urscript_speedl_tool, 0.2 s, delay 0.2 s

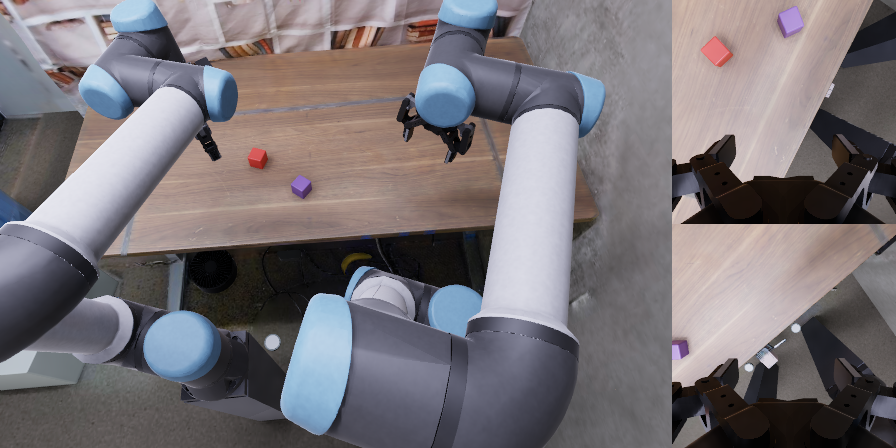R 169 634 516, -2 100 -2, 80 0 -60, 85. L -293 678 570, 11 99 -8, 49 -12 -86, 85. Camera 946, -2 88 48, 100 2 0

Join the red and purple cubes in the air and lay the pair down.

speedl(in_tool([0.000, 0.000, 0.000, 0.00, 0.00, 0.00]), a=5) # right
rq_move(0) # right
speedl(in_tool([0.050, -0.162, 0.141, -0.14, 0.25, 0.80]), a=5) # left
rq_move(0) # left
